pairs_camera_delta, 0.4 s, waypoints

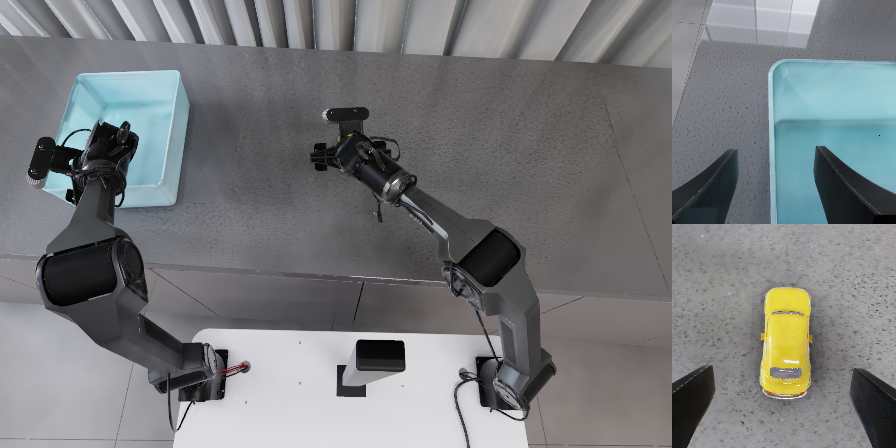R 28 -151 826, -3 -17 98, 100 -5 2, 93. L -511 -72 748, -68 27 68, -3 -94 34, 51. Camera 751, 0 -42 -91

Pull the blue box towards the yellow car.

R: position x=+3 y=-4 z=-9 rotation rx=+0.3 ry=-0.2 rz=+1.6 grip=+1 | L: position x=+0 y=+6 z=+6 rotation rx=-1.0 ry=+0.1 rz=-0.6 grip=-1
